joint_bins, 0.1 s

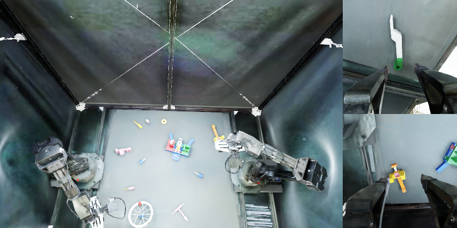R joints -30 -32 35 1 86 -119, 98 -301 213, 0 0 -100, 0 100 0, 45. L joints -60 -7 46 1 50 -84, -219 348 57, 0 0 -100, -92 -39 0, 41. Camera -202 5 1269, 43 -2 -90, 2 -100 3

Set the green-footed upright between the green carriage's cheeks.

128 128 128 128 128 128 197 128 131 130 128 123 128 172
